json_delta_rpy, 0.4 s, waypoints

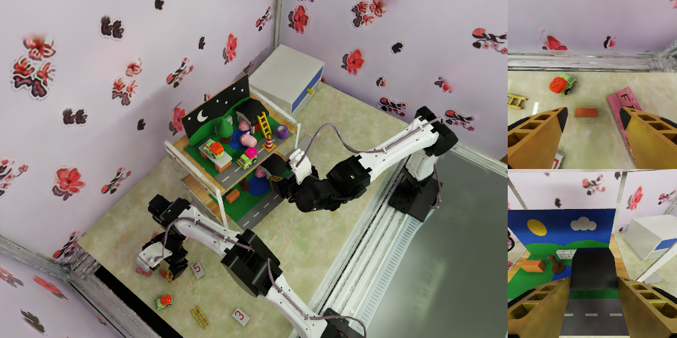R 333 21 231, 91 -16 -39, -17 -99 2, 58. L 485 413 68, 6 69 -72, 100 -2 6, 71. Camera 119 448 1024, 31 -42 -86, -81 -59 0

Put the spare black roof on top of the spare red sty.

{"right": {"position": {"x": -0.1, "y": 0.0, "z": 4.2}, "rotation": {"roll": 0.5, "pitch": -0.3, "yaw": 0.1}, "grip": 0.51}, "left": {"position": {"x": -11.4, "y": 2.3, "z": -1.1}, "rotation": {"roll": 1.0, "pitch": 3.4, "yaw": 0.3}, "grip": 0.76}}
